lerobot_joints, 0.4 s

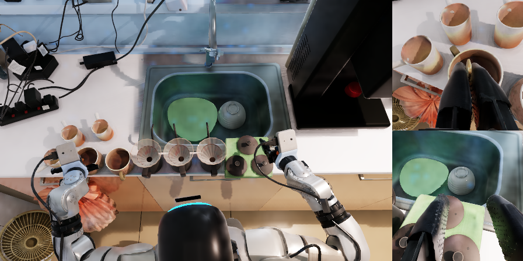R joints 23 -74 -31 -33 93 36 -17, 287 -253 159, 87 11 -48, 12 -99 -1, 39. L joints -20 66 19 -6 -76 74 33, 328 354 133, 73 32 -60, 26 -95 -18, 2. Camera 11 -5 862, 44 -4 -90, -14 -99 -3
{"right_j1.pos": 23.3, "right_j2.pos": -74.1, "right_j3.pos": -30.5, "right_j4.pos": -33.2, "right_j5.pos": 92.9, "right_j6.pos": 35.9, "right_j7.pos": -16.5, "right_grip.pos": 50, "left_j1.pos": -20.4, "left_j2.pos": 66.1, "left_j3.pos": 19.0, "left_j4.pos": -6.3, "left_j5.pos": -76.4, "left_j6.pos": 73.7, "left_j7.pos": 33.0, "left_grip.pos": 3}

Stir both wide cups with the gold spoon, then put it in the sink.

{"right_j1.pos": 23.3, "right_j2.pos": -74.1, "right_j3.pos": -30.5, "right_j4.pos": -33.2, "right_j5.pos": 92.9, "right_j6.pos": 35.9, "right_j7.pos": -16.5, "right_grip.pos": 50, "left_j1.pos": -18.1, "left_j2.pos": 65.6, "left_j3.pos": 19.7, "left_j4.pos": -10.9, "left_j5.pos": -87.9, "left_j6.pos": 73.0, "left_j7.pos": 44.3, "left_grip.pos": 0}
